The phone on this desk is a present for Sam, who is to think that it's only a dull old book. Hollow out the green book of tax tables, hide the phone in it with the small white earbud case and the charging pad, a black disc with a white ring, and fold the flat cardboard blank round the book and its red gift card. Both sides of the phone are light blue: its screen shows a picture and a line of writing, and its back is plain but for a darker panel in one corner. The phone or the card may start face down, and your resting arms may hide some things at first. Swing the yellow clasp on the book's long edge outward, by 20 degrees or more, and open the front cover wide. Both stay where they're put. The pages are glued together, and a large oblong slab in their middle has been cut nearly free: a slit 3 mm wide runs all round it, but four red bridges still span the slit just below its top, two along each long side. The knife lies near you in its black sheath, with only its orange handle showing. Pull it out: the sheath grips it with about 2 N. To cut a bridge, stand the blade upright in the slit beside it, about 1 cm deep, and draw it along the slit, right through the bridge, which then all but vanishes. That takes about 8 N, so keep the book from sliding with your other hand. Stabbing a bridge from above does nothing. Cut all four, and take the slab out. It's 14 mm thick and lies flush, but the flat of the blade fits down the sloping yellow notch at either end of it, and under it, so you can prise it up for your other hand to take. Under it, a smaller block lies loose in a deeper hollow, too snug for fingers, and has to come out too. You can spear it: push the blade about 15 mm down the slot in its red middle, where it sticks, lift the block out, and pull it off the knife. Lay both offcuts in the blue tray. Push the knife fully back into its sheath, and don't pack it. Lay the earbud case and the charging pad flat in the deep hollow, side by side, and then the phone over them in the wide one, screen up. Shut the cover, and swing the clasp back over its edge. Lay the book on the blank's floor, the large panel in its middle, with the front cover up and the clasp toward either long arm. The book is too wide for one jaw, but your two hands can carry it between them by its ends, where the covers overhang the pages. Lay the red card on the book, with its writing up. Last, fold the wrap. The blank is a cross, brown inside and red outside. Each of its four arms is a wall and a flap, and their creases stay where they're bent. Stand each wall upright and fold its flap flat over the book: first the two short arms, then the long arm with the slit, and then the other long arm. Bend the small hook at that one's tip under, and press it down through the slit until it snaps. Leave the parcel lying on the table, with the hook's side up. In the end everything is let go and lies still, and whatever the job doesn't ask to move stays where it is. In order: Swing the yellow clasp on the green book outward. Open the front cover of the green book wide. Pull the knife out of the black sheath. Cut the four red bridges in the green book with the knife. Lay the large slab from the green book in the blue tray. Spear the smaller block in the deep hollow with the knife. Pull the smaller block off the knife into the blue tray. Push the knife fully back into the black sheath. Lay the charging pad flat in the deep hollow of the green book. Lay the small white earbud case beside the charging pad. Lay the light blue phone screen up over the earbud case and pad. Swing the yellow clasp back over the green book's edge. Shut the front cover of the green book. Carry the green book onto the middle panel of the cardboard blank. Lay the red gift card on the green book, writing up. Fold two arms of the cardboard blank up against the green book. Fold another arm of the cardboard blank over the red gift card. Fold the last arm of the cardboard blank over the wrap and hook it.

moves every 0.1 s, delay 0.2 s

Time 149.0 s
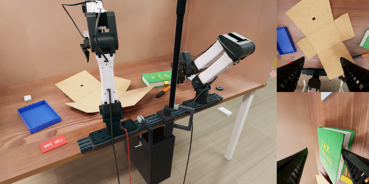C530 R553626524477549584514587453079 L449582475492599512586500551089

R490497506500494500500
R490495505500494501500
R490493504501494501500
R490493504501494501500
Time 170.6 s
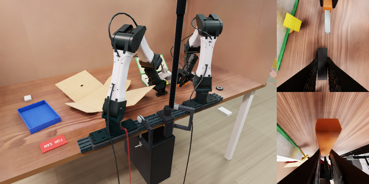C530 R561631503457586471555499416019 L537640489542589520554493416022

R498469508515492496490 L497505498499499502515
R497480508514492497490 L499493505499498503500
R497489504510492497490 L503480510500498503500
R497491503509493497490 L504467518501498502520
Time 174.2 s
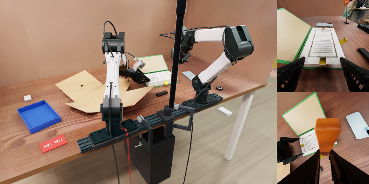C530 R555606520478576561597524505019 L514630524585542533536500407088

R499502501513491492490 L494559483481494509500
R499502501512491493490 L494559483481493509500
R499503500511491493490 L494559483481493509500
R499504499510491493490 L494558483481493509500
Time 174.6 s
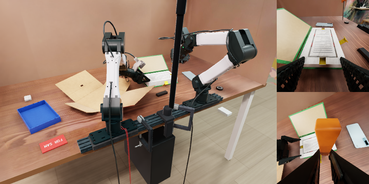C530 R554605522476568570597518516018 L514630524585542533536500407088

R498505499510492494490 L494557484482493509500
R498506499509492494490 L494557485482493509500
R497508500511491494490 L494557485482493509500
R497510501513490493490 L494557485482493509500
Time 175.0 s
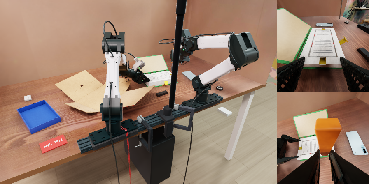C530 R554605523473561575596511525018 L514630524585542533536500407088

R498518499511491493490 L494557485482493509500
R499524496508492494490 L494557485482493509500
R499524495504494495490 L494557485482493509500
R499521494502496497490 L494557485482493509500
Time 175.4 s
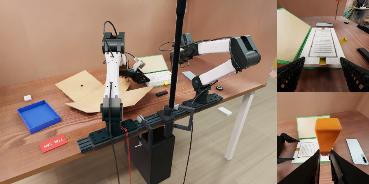C530 R553607525470551580594502534019 L514630524585542533536500407088

R498517495501497499490 L494557485482493509500
R498517495 L494557485482493509500
R498517495 L494557485482493509500
R498517495 L494557485482493509500
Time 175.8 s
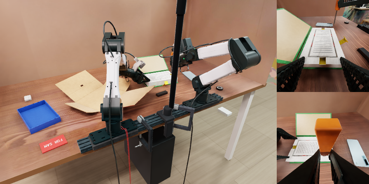C530 R554611525469550581593499536019 L514630524585541533536500407088

R499517495 L494557485482493509500
R499516495 L494557485482493509500
R499513495 L494557485482493509500
R498510495 L494557485482493509500
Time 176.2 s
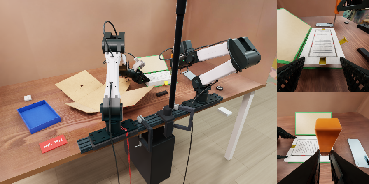C530 R554614525469550581593499536019 L514630524585541532536500407088

R498509495 L494557485482493509500
R498508495 L494557485482493509500
R498508495 L494557485482493509500
R498508495 L494557485482493509500
R499508495 L494557485482493509500
R499508496 L494557485482493509500
R499509495 L494557485482493509500
R498509495 L494557485482493509500
R498508495 L494557485482493509500
R498508495 L494557485482493509500
R498508496 L494557485482493509500
R499508496 L494557485482493509500
R499508496 L494557485482493509500
R498508495 L494557485482493509500
R498508495 L494557485482493509500
R498508495 L494557485482493509500
R498508495 L494557485482493509500
R498508495 L494557485482493509500
R499508495 L494557485482493509500
R499508495 L494557485482493509500
R499507496 L494557485482493509500
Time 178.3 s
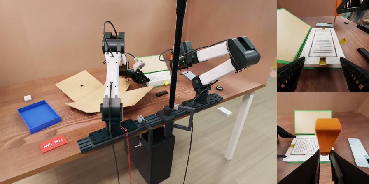C530 R554615525469550581593499536019 L514630524585541532535500407088

R498505497 L494557485482493509500
R498505497 L494557485482493509500
R496509498500498501490 L494557485482493509500
R494513499501497502490 L494557485482493509500
R494514498 L494557485482493509500
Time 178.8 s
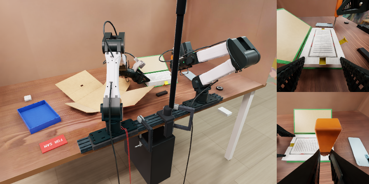C530 R554615525469549582593499536019 L514630524585541532535500406088

R496517496 L494557485482493509500
R496515497 L494557485482493509500
R496513497 L494557485482493509500
R496514497 L494557485482493509500
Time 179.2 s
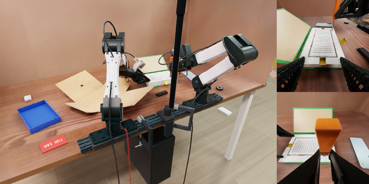C530 R553619526469548582593499536019 L514630524585541532535500406088

R496514498 L494557485482493509500
R496514498 L494557485482493509500
R496510497 L494557485482493509500
R497507496 L494557485482493509500
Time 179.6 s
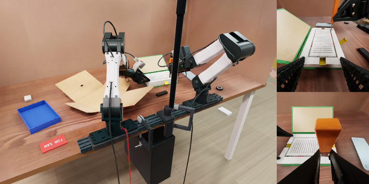C530 R552621527469549581593499537019 L514630524585541532535500406088

R497505496 L494557485482493509500
R497505496 L494557485482493509500
R497505496 L494557485482493509500
R497504496 L494557485482493509500
R497504496 L494557485482493509500
R497505496 L494557485482493509500
R488503492498494504490 L494557485482493509500
R478500487497489507490 L494557485482493509500
R468498483496485510490 L494557485482493509500
R459495479494481513490 L494557485482493509500
R461494480494483513490 L494557485482493509500
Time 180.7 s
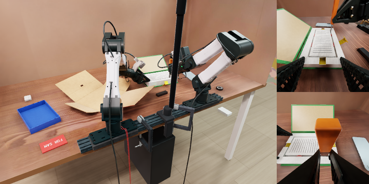C530 R550622526465549580591500540018 L514630524585541532535500406088

R457492479494483514490 L494557485482493509500
R456491480495485514490 L494557485482493510500
R465491485496491511490 L494557485481493510500
R469491487497494509490 L493557486482493510500
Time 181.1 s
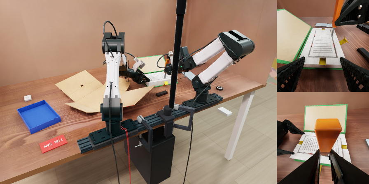C530 R542621522453548574586507550018 L514630523586541532535500406088

R467489487497494510490 L493558485481493510500
R465488487497494510490 L493559484481493510500
R464486487497494511490 L493559484481492510500
R463485487497493511490 L493559484481492510500
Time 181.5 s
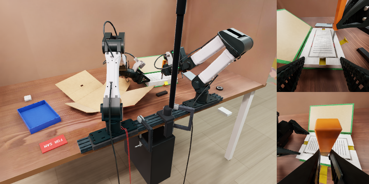C530 R538622520455549574587507548019 L514630523586541532535500406088

R462483487497493512490 L493558485481492510500
R461482487497493513490 L493557486481492510500
R456481485497491515490 L493557486481492510500
R452480483496490516490 L493557486481492510500
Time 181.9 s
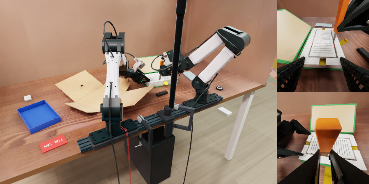C530 R536622520459549577589504545018 L514630523586541532535500406088

R448479482495488517490 L493557486481492510500
R444478480494486519490 L493558485481492510500
R441477479494485521490 L493558485481492510500
R449482481494488516490 L493558485481492510500
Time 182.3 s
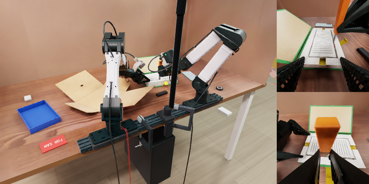C530 R534622519465548581592499540018 L514630523586541532535500406088

R459488484495492511490 L493557486481492510500
R468493488496496506490 L493557486481492510500
R494503497499506496490 L493557486481492510500
R504489502501508495490 L493558485481492510500
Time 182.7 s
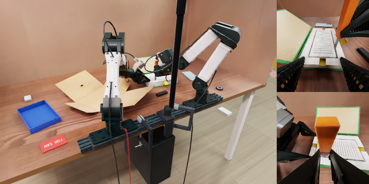C530 R526620516459548578589504545018 L514630523586541532535500406088

R503471502501506498490 L493558485481492510500
R503458505502504501490 L493557486481492510500
R502450508503502505490 L493557487481492510500
R507458521504502507490 L493557487481492510500
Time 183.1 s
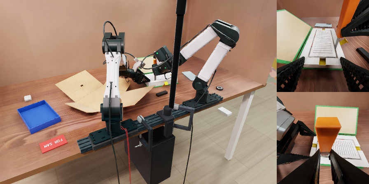C530 R528617516469554578592495540019 L514630523586540531534500406088

R515471530504501506490 L493558486481492510500
R520485533502499503490 L493559485481492510500
R510490520501496501490 L493559485481492510500
R510493519501494501490 L493558486481492510500
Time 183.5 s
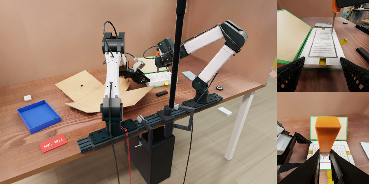C530 R534609525471550582594499534019 L514630523586540531534500406088

R513492524502494502490 L493558486481492510500
R519492529502495501490 L493558486481492510500
R510497519501494500490 L493558486481492510500
R505502515500493500490 L493558486481492510500
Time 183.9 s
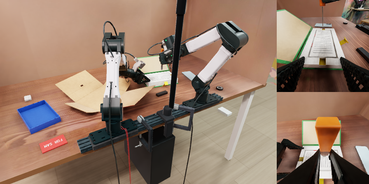C530 R541607534472549582594499533019 L514630523586540531534500406088

R504504515501494501490 L493558486481492510500
R506505515501495501490 L493558485481492510500
R503505509500496501490 L493559485481492510500
R499509502500496501490 L493558486481492510500
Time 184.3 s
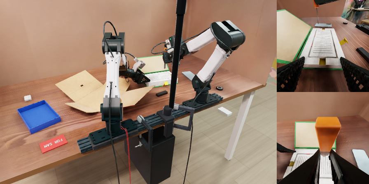C530 R545609541470549582594498535019 L514630523586540531534500406088

R497511499500496501490 L493557486481492510500
R499515496 L493558486481492510500
R501518495 L493558486481492510500
R500516496 L493558486481492510500
